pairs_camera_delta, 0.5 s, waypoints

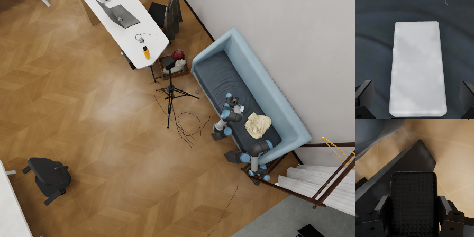R 1060 713 2413, -22 -10 97, -8 99 9, 47. L 872 -214 2555, 59 36 73, -36 92 -16, 85. Camera 3077, 0 -18 -98

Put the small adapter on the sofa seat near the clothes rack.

R: position x=+39 y=-106 z=-53 rotation rx=-17.1 ry=-7.7 rz=-0.3 grip=-27 | L: position x=+0 y=+0 z=+0 grip=+1
